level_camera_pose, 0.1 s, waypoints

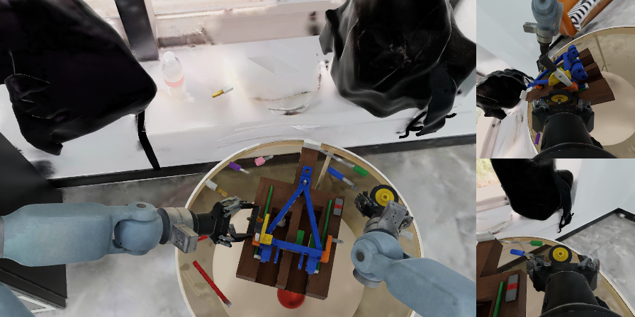R 370 1147 388, 32 71 63, 89 0 -45, 93. L 36 1092 318, 79 57 22, -21 60 -78, 72. Camera 1232, 0 92 40, 100 0 0
R593787347532571563589500455093 L509773329579557522479560422072

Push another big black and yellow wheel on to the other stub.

R593789348532570563589500455094 L509773329579557523479560422067
